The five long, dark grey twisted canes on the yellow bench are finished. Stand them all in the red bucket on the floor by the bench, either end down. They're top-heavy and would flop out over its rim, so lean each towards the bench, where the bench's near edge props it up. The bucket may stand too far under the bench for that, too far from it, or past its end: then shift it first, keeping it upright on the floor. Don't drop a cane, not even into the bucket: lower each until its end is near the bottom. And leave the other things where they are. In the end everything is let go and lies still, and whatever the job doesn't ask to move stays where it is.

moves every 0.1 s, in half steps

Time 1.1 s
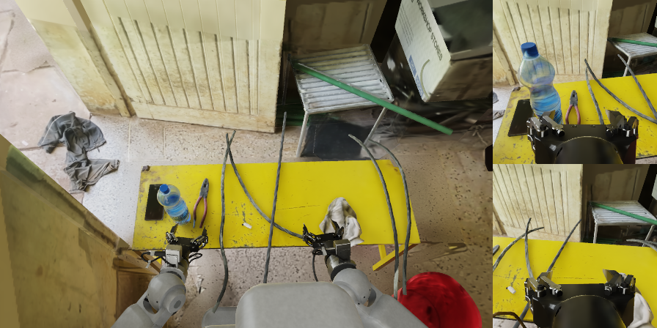C562 R555786354486559580599500517088e631743230 L452786351507559581599501490089e392749219

R509524486500502498489
R520546471499506496489
R534582450494510493473e515466476
R544600439494512491479e513466473
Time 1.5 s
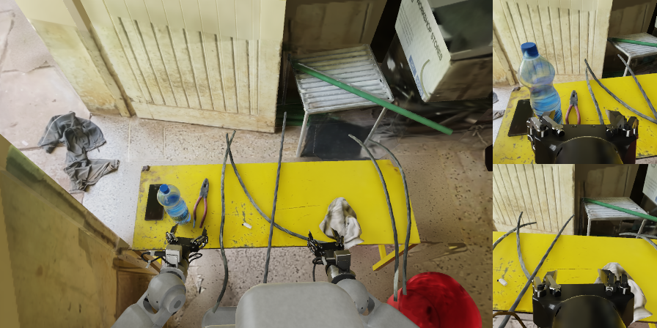C562 R560796348492559581599497512066e632740226 L452786351507559581599501490089e392749219

R551610430494510491473
R554608427494510491482
R558604426492510491490
R560598426492510493500
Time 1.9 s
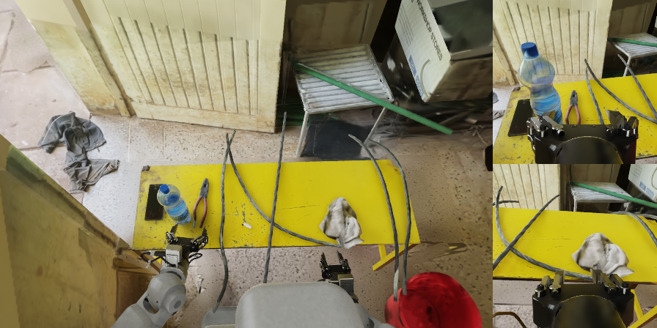C562 R571816334501561579600492504045e632735219 L452786351507559581599501490089e392749219

R566594425492510493500
R570592424491508494500
R576584425489506494500
R580578424489506494500
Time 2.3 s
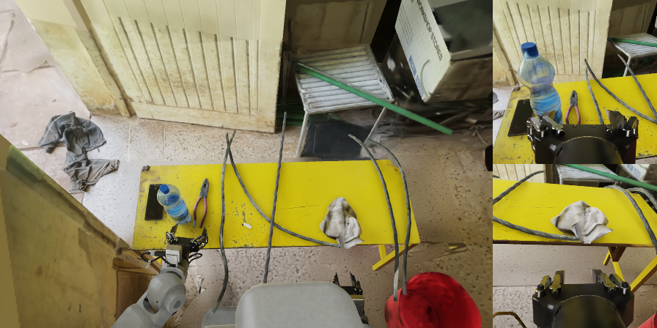C562 R585833319508566575599489499045e633730215 L452786351507559581599501490089e392749219

R585574427491506496500
R586574424489504496500
R595570427489504494500
R595566429489504496500
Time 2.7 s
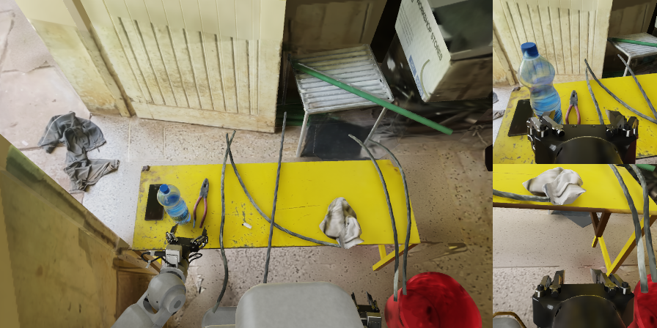C562 R602848305511570570599488496045e635724214 L452786351507559581599501490089e392749219

R598566430487504497500
R602564433487502497500
R606560441489502496500
R610560442487504497500
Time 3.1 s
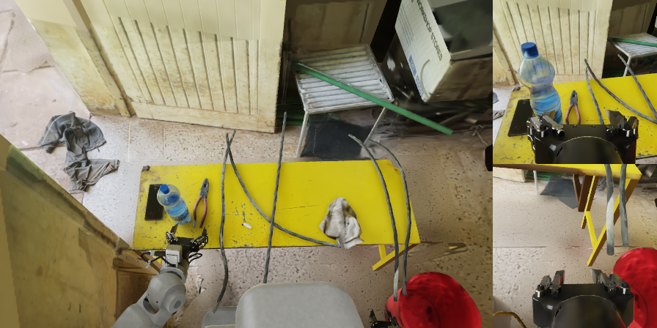C562 R621861292513576563599487495045e636722214 L452786351507559581599501490089e392749219

R610560448487504497500
R613560455489502496500
R610570470487504497500
R606582479485504495500
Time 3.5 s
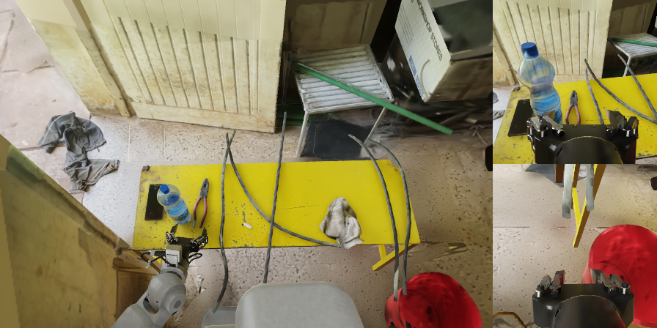C562 R642875284514582555599486495045e634727215 L452786351507559581599501490089e392749219

R577574506489504496500
R555566517491504498500
R527548521
R518534517
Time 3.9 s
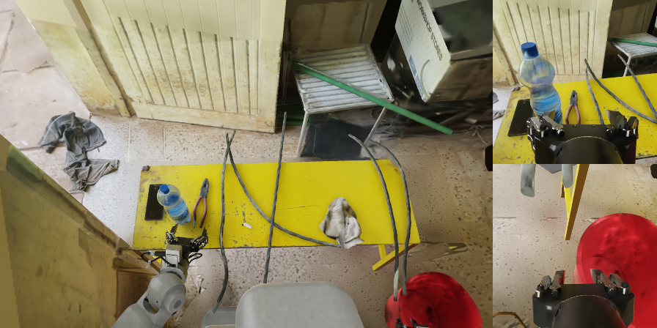C562 R651886287516584551599485494045e630738218 L452786351507559581599501490089e392749219

R507518505
R502506500
hold
hold
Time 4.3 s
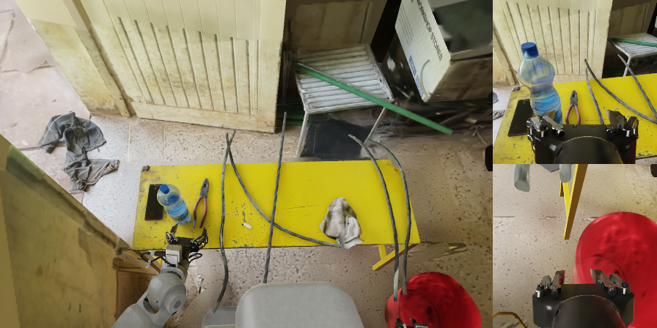C562 R652888288516584551599484494045e629740219 L452786351507559581599501490089e392749219

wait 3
R504514507498500498500
R505528515
R512544526
R518556529
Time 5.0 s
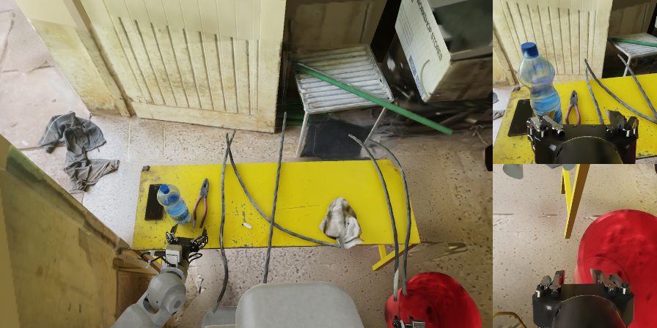C562 R652895291516585550599484495045e625747223 L452786351507559581599501490089e392749219

R523556530
R523554532
R519542523
R515528515
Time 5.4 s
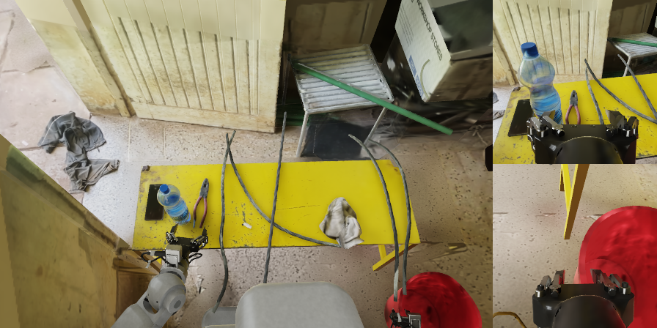C562 R655905297516585550599484495045e618758231 L452786351507559581599501490089e392749219

R514518507
R508514507
R505508503498500500460
R502502500498500500460
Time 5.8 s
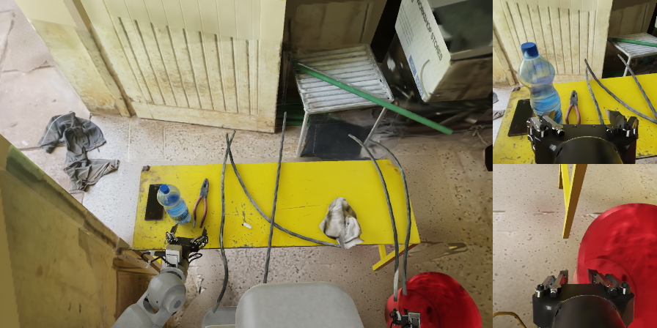C562 R656908298516585550599484495024e616761235 L452786351507559581599501490089e392749219

R504498499500500498468
R500500500500500500486
R503500497500500500487
R503500497500500500488
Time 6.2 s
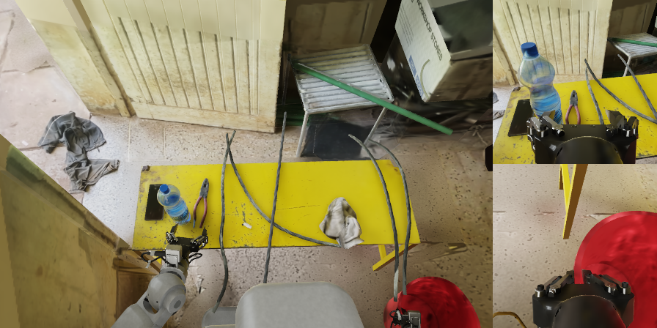C562 R656907299516585550599484495013e616761235 L452786351507559581599501490089e392749219

R503500497500500500488
hold
hold
hold
hold
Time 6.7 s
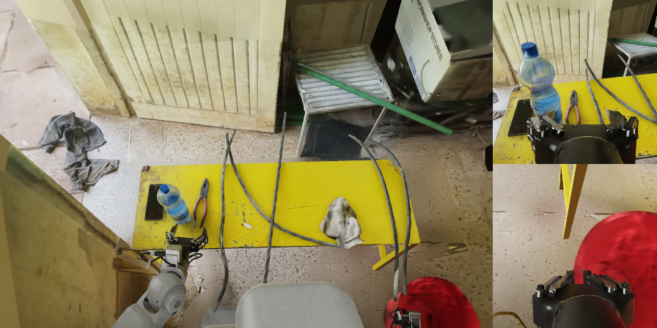C562 R656907299516585550599484495013e616761234 L452786351507559581599501490089e392749219

R492492493
R483484489502498498490
R455480483504492499490
R437476485504488499490
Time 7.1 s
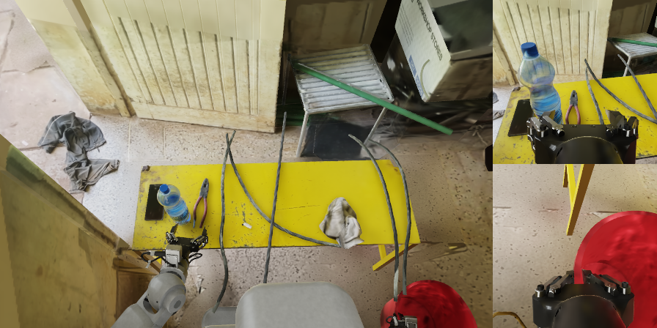C562 R650906293516585550599483498013e618758229 L452786351507559581599501490089e392749219

R421484486502486502490
R417490487502484502490
R417492493502484502490
R415492496502484502490
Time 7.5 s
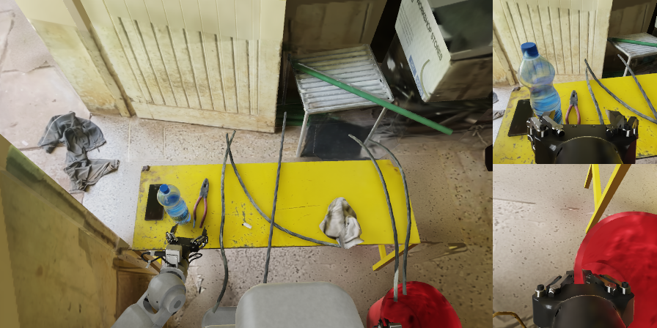C562 R633905288510586551598484508014e619755223 L452786351507559581599501490089e392749219

R415492504504482501490
R413494506504482501490
R413494514502482502490
R410494517502480502490
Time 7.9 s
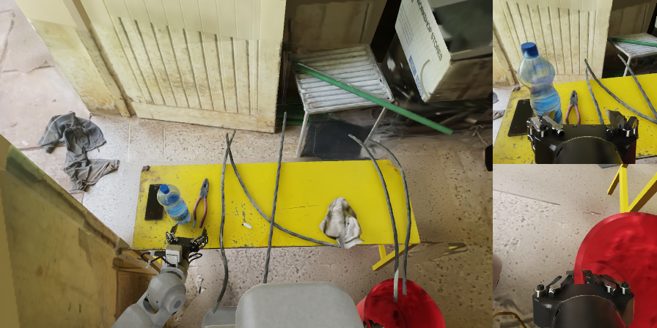C562 R617905287503586552596484521014e619754222 L452786351507559581599501490089e392749219

R412492527504480501490
R411494533504480501490
R412492539502480502490
R415492543502480502490
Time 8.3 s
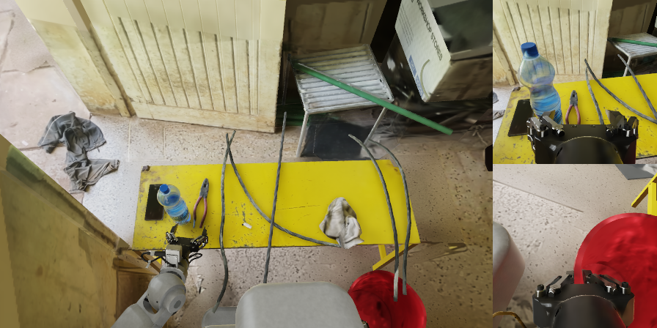C562 R600905291496586551592484535014e618756223 L452786351507559581599501490089e392749219

R414492549504478501490
R415492551505478503490
R417492552503478503490
R419492552502478502490
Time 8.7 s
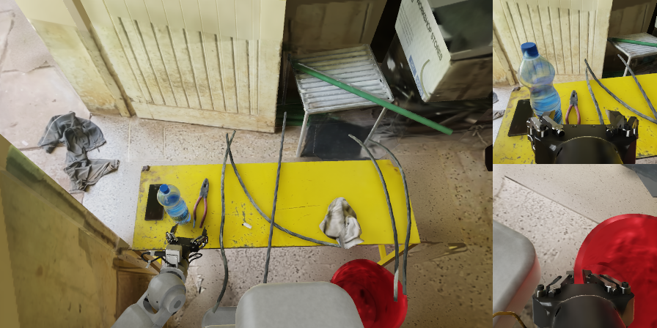C562 R584905298488586550585484549014e617759228 L452786351507559581599501490089e392749219

R416490555504478501490
R412490558505476503490
R416490557503476503490
R420492556503474503490
